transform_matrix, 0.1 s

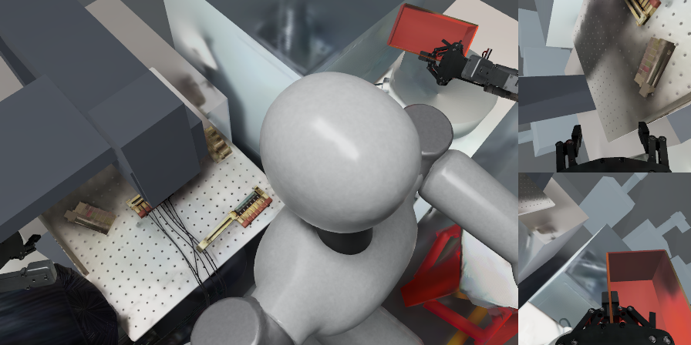R 106 -478 318, 97 6 -23, 21 -67 71, 3. L 533 318 165, 40 -76 -52, -43 35 -83, 70. Camera -60 256 1085, 29 -34 -89, -76 -65 0
right matrix: 0.114 0.212 0.971 0.106 0.737 -0.673 0.061 -0.478 0.666 0.709 -0.233 0.318; gripper: 0.003
left matrix: -0.810 -0.431 0.398 0.533 -0.556 0.348 -0.755 0.318 0.188 -0.833 -0.521 0.165; gripper: 0.070

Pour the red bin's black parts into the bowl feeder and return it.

right matrix: 0.177 0.228 0.957 0.103 0.749 -0.662 0.019 -0.488 0.638 0.714 -0.288 0.300; gripper: 0.000
left matrix: -0.810 -0.432 0.397 0.533 -0.556 0.348 -0.755 0.318 0.188 -0.832 -0.522 0.165
